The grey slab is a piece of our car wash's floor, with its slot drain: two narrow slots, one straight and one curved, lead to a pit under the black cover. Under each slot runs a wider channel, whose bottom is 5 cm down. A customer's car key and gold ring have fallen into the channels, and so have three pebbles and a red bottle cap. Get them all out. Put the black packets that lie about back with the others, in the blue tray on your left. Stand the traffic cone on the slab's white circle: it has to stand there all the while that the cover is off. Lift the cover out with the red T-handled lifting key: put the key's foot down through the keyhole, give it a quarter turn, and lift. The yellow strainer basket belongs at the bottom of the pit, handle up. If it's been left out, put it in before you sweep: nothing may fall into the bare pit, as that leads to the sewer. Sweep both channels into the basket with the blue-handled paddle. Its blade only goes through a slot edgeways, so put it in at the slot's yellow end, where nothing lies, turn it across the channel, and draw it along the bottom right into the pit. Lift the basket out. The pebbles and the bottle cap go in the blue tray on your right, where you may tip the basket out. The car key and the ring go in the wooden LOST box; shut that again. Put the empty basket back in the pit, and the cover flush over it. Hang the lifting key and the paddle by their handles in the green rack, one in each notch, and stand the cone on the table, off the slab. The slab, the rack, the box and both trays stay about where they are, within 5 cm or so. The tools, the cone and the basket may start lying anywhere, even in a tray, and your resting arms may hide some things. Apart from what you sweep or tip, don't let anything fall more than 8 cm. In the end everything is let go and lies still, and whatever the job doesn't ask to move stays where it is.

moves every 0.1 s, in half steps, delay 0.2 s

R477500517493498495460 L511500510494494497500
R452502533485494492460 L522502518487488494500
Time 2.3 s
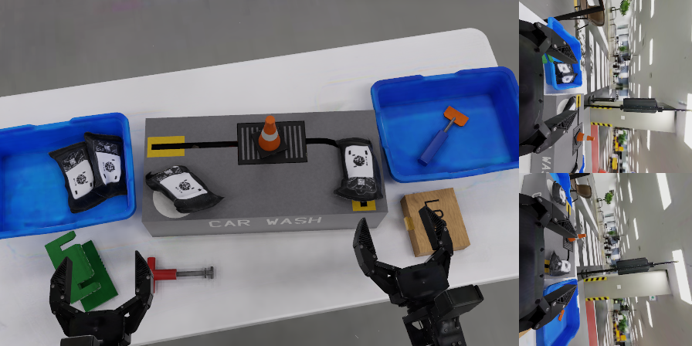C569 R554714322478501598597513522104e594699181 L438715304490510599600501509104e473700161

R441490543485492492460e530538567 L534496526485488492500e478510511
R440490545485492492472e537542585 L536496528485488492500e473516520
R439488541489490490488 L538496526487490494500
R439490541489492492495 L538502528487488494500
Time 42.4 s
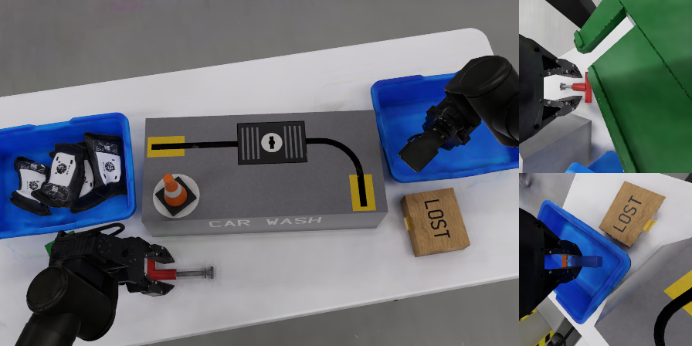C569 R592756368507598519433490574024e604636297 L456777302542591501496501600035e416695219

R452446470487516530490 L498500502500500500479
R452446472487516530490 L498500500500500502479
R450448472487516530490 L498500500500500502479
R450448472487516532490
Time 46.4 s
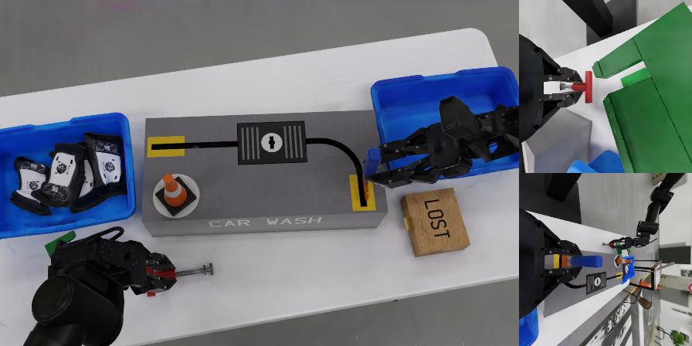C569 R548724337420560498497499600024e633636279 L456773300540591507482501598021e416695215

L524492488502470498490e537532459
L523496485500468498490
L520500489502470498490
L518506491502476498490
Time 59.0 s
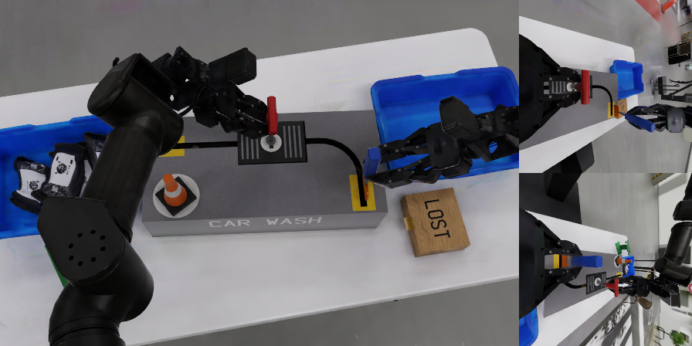C569 R548724337420560498497499600024e633636279 L506732363567575502502501400021e457663280

L502504500e516500502
hold
L500504498
hold
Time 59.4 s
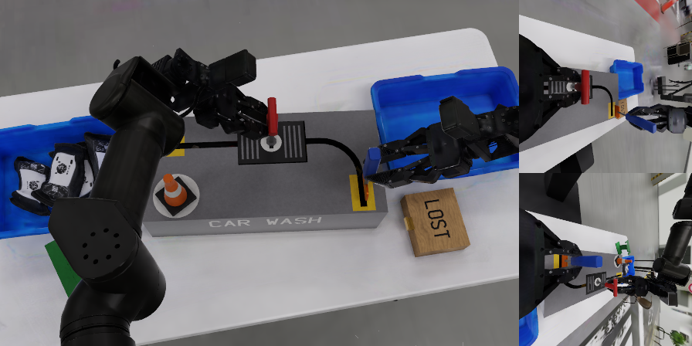C569 R548724337420560498497499600024e633636279 L506733363567574502502501400021e460663280

hold
hold
hold
L500502498500492500490
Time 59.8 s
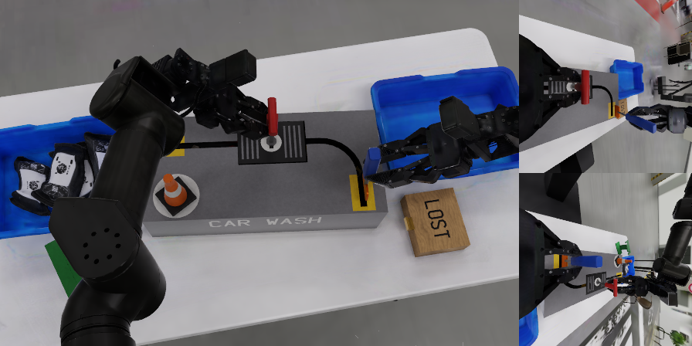C569 R548724337420560498497499600024e633636279 L506733363567574502502501400021e457663279

L500502498500486500490
L501500494500478500490
L501498494500470500490
L501498494500468500490
L501500494500466500490
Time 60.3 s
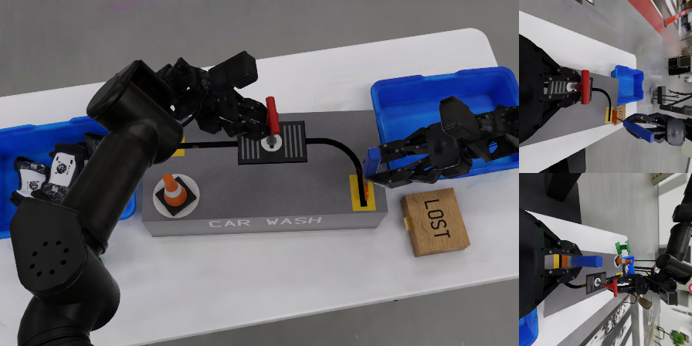C569 R548724337420560498497499600024e633636279 L506733364566574512517501401021e445664276

L503500494500466500490
L503498494500466500490
L503500494500464500490
L503500494500464498490
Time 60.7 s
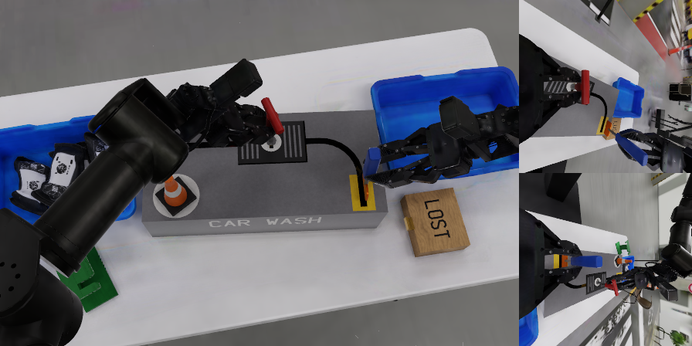C569 R548724337420560498497499600024e633636279 L506733363559574531545501411021e433666270

L503500494500466498490
L503500494500466498490
L503500494498464498490e513548482
L503500494498464498490e523554483
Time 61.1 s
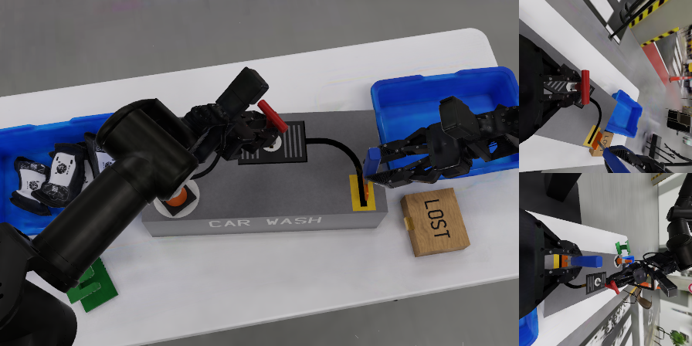C569 R548724337420560498497499600024e633636279 L506733363549574546567502426021e432672267

L505500497500464498490
L505500497500464498490
L505500497498464498490
L505500497499464496490
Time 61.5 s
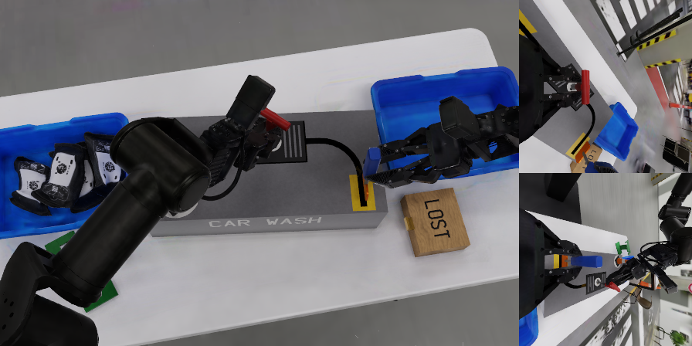C569 R548724337420560498497499600024e633636279 L506733363537574557583502444021e436680264

L504500499499464496490
L504500499500464498490
L507502497500464498490
L507502497498464498490
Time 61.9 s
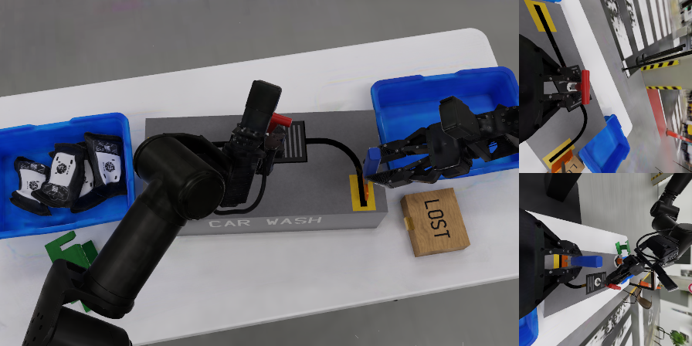C569 R548724337420560498497499600024e633636279 L506733363520574565595502468021e444689261

L504502499498468498490
L504502499501472496490e523508497
L504502499500478498490e508500501
L504504499498484500490
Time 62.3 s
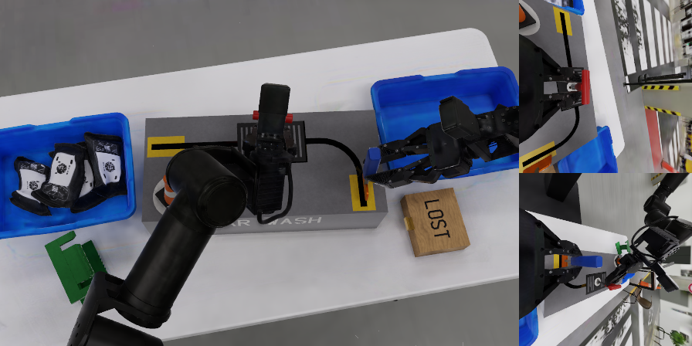C569 R548724337420560498497499600024e633636279 L506733362504573568600501493021e454695259

L504500501498492500490
L504500501
hold
hold
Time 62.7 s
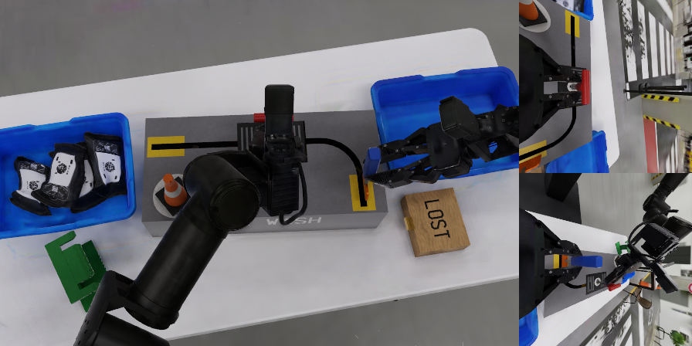C569 R548724337420560498497499600024e633636279 L507733362498574568600501502021e456696259

hold
L502490500
L502480500
L502462502
L502448502e481476519
L499434496e473474518
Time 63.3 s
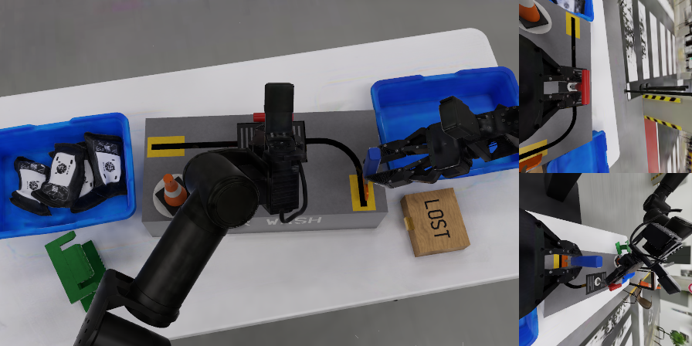C569 R548724337420560498497499600024e633636279 L507731362497574567600501502021e456695260

L494430487
L488426458
L482422434
L481444428e404466493
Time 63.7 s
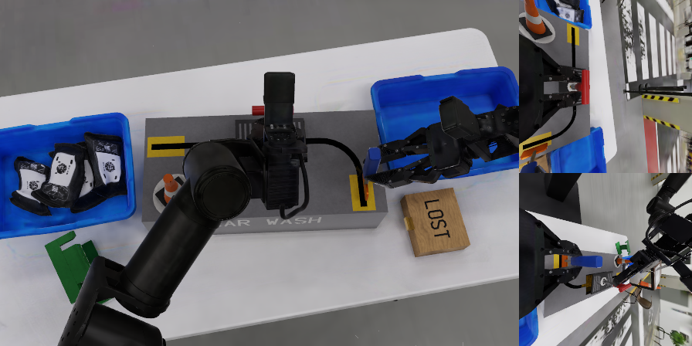C569 R548724337420560498497499600024e633636279 L505717357497574567600502502021e449690262

L484466433e372428502
L476476435503502505490
L488482458
L489488456
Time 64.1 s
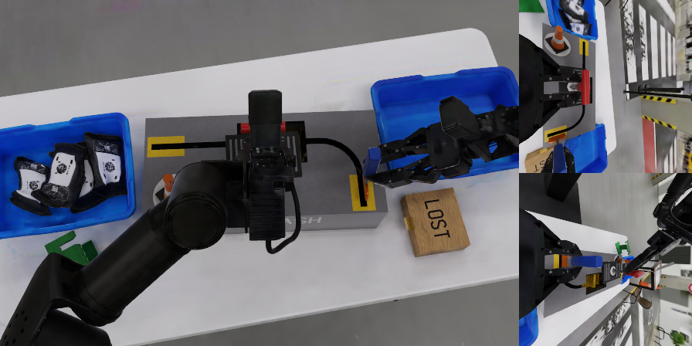C569 R548724337420560498497499600024e633636279 L502710344498575567600500503021e436684261

L485492441e439446488
L481492430
L489492454
L489498454e468468487
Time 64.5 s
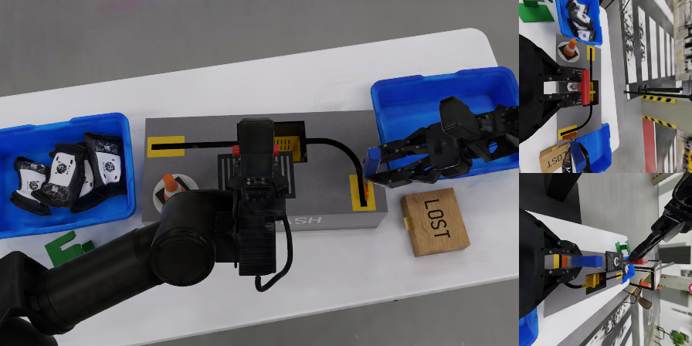C569 R548724337420560498497499600024e633636279 L498708333498574567600500503021e423674259

L485502441e461462480
L481506430
L489504454
L490518460e480488483
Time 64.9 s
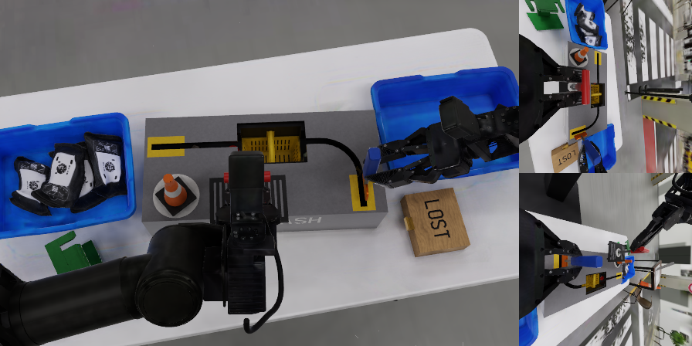C569 R548724337420560498497499600024e633636279 L495709322498574567600501503021e415668255

L487532453e478496474
L485544441
L492528460
L498540475
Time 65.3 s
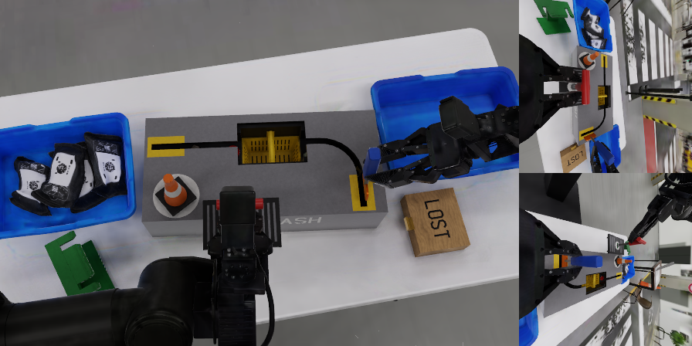C569 R548724337420560498497499600024e633636279 L492713313498573568600501503021e411666250

L498556486
L493576479
L494552485
L497552491
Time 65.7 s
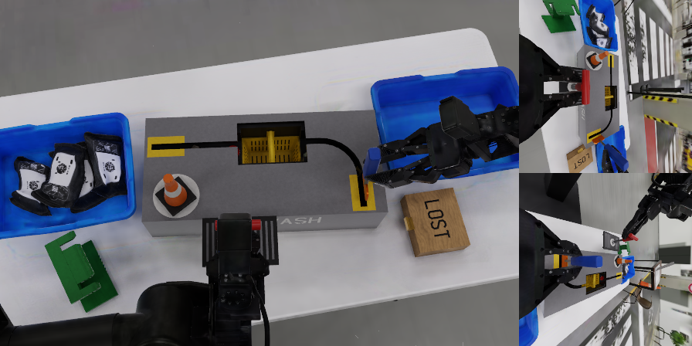C569 R548724337420560498497499600024e633636279 L492724307498573568600501502021e409671245

L500560500
L498576498
L500550498
L501548496
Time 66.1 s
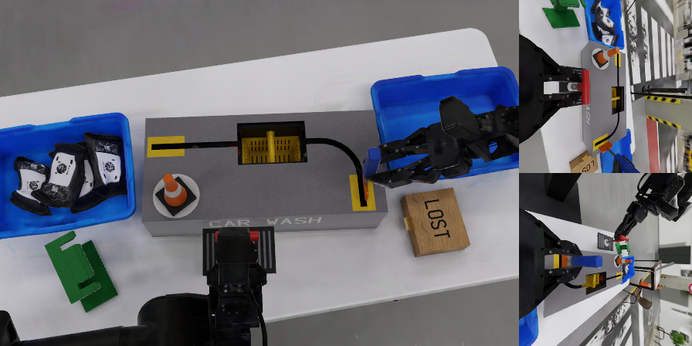C569 R548724337420560498497499600024e633636279 L491734307498573568600501502021e410675242

L502550500
L501554496
L500534498
L502526500
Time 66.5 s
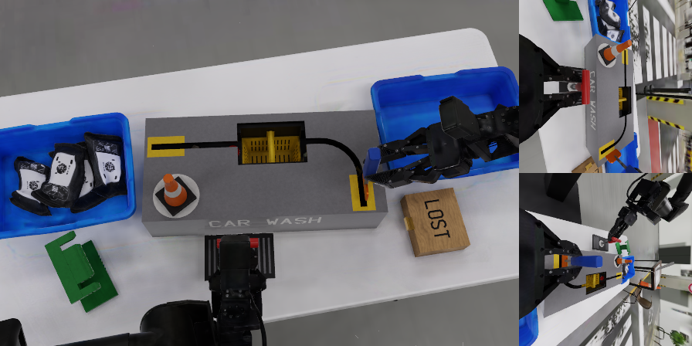C569 R548724337420560498497499600024e633636279 L491745306498574568600501502021e411679240

L502524500
L502524498
L502518500
L502514500
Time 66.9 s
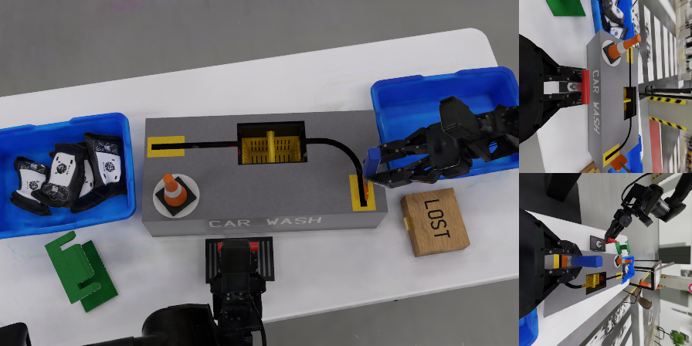C569 R548724337420560498497499600024e633636279 L491751306498574567600501502021e413681240

L502512500
L502514500
L502514500
L502510500
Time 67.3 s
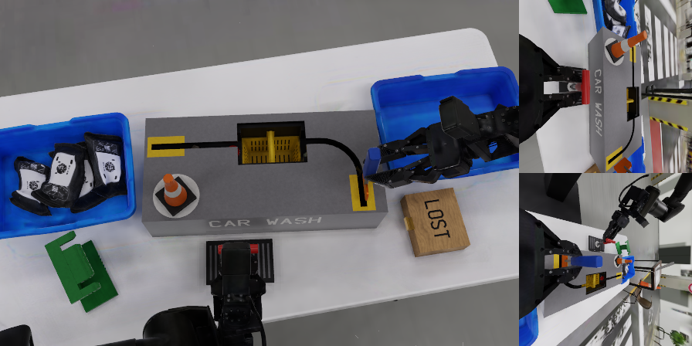C569 R548724337420560498497499600024e633636279 L491754306498574567600501502021e413682239

L502504500500500500523
L502502500500500500523
L502500498500500500520
L500500500500500500508
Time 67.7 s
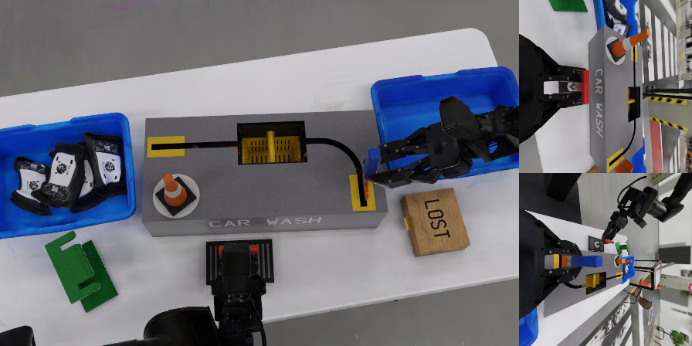C569 R548724337420560498497499600024e633636279 L491756306498574568600501502029e414683239

hold
hold
hold
hold
